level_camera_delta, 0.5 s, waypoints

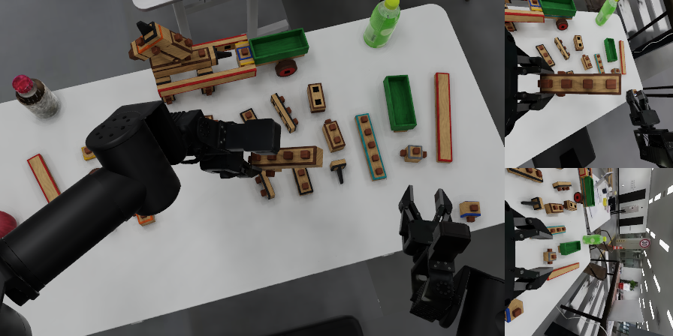R 333 897 205, 13 33 93, 99 -3 -13, 50. L 1 819 253, 52 85 7, -6 12 -99, 31. Camera 1045, 0 96 28, 100 0 0

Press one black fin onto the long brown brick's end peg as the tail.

R444481505512496490501 L520480506497482492469
